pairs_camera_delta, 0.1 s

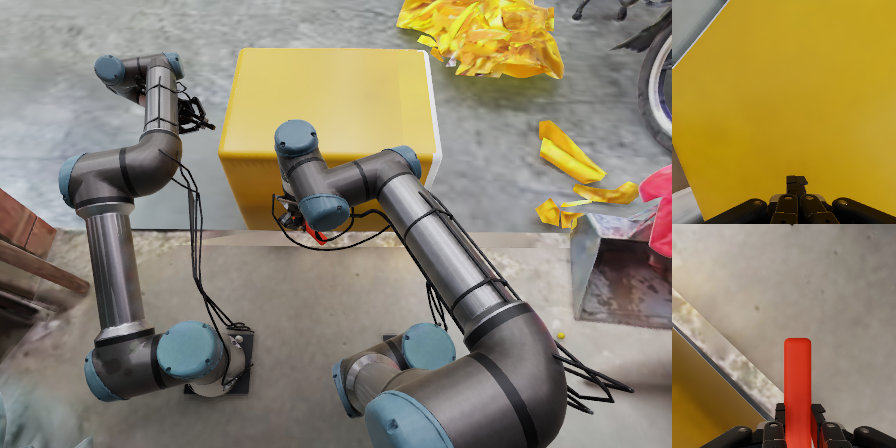R -71 -3 953, -1 47 88, -73 60 -33, 23. L -394 -306 1244, 90 43 13, 44 -89 -10, 1. Camera 1261, 1 -47 -88

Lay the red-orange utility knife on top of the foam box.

R: position x=+12 y=-78 z=-45 rotation rx=+0.0 ry=+0.9 rz=+1.8 grip=-23 | L: rotation rx=+0.0 ry=+0.0 rz=-0.1 grip=-1
